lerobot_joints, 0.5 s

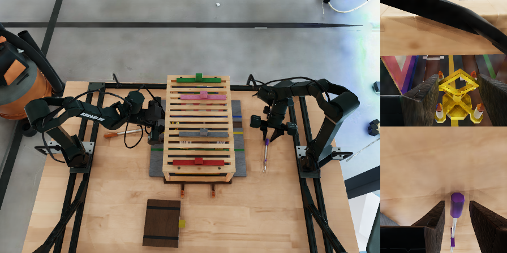R joints -56 104 47 -58 -22 40, 113 -310 20, -49 11 -86, -20 -98 -1, 24. L joints 34 93 28 36 29 15, 137 92 105, 1 -90 -43, -100 -1 0, 37. Camera -297 12 1047, 41 1 -91, 2 -100 0
{"right_j1.pos": -55.7, "right_j2.pos": 104.5, "right_j3.pos": 47.5, "right_j4.pos": -57.5, "right_j5.pos": -21.7, "right_j6.pos": 40.1, "right_grip.pos": 30, "left_j1.pos": 34.2, "left_j2.pos": 93.2, "left_j3.pos": 28.3, "left_j4.pos": 35.6, "left_j5.pos": 28.9, "left_j6.pos": 15.0, "left_grip.pos": 46}

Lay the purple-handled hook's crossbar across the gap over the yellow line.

{"right_j1.pos": -55.1, "right_j2.pos": 104.8, "right_j3.pos": 46.9, "right_j4.pos": -56.6, "right_j5.pos": -21.7, "right_j6.pos": 40.7, "right_grip.pos": 0, "left_j1.pos": 34.2, "left_j2.pos": 93.2, "left_j3.pos": 28.3, "left_j4.pos": 35.6, "left_j5.pos": 28.9, "left_j6.pos": 15.0, "left_grip.pos": 39}
